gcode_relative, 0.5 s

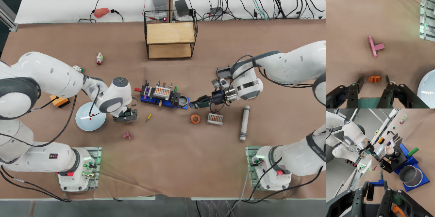R 289 -114 122, -16 93 -32, 63 -15 -76, 40. L 233 277 15, -25 11 -96, -18 97 16, 53. Camera -57 34 1055, 33 2 -94, -1 -100 -2

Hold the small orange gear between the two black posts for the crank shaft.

T1 G91 G1 X-0.4 Y-0.1 Z-0.1 A0.0 B0.0 C0.0 S0.5
T2 G91 G1 X-0.1 Y-0.6 Z2.9 A0.2 B0.4 C-0.1 S0.0
